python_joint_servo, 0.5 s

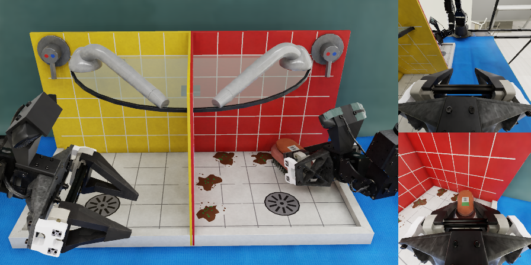R joints -16 17 63 51 -66 -8, 237 -199 62, 87 40 -30, 42 -91 0, 44. L joints -15 -15 62 -31 -30 22, -44 95 166, 1 -94 -35, -100 -1 -1, 62. Camera -407 -1 508, 85 1 -52, 0 -100 0
right.servo_j([-0.286, 0.297, 1.102, 0.899, -1.155, -0.135])
right.gripper.move(0.044)
left.servo_j([-0.268, -0.264, 1.086, -0.533, -0.517, 0.382])
left.gripper.move(0.062)

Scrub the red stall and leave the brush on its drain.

right.servo_j([-0.299, 0.341, 0.946, 0.766, -1.053, -0.200])
right.gripper.move(0.000)
left.gripper.move(0.063)
